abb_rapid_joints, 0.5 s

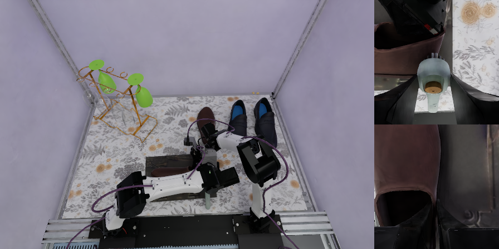R joints 26 115 68 -34 -54 -36, 252 -41 43, -27 76 -59, 83 -12 -54, 5. L joints -76 117 99 -58 -36 -73, 181 -99 107, 62 -3 -78, 1 -100 5, 43. Camera -123 -7 973, 56 -1 -83, -2 -100 0
T_ROB_R: MoveAbsJ [26.4,114.7,67.8,-33.9,-54.1,-36.5], vmax, fine, tool0;
T_ROB_R: g_MoveTo 4.9;
T_ROB_L: MoveAbsJ [-75.8,117.0,99.3,-58.1,-36.0,-72.6], vmax, fine, tool0;
T_ROB_L: g_MoveTo 42.7;

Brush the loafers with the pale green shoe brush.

T_ROB_R: MoveAbsJ [26.2,114.6,67.9,-34.2,-52.8,-36.2], vmax, fine, tool0;
T_ROB_R: g_MoveTo 0.0;
T_ROB_L: MoveAbsJ [-73.3,112.4,93.0,-61.7,-37.2,-75.0], vmax, fine, tool0;
T_ROB_L: g_MoveTo 0.0;
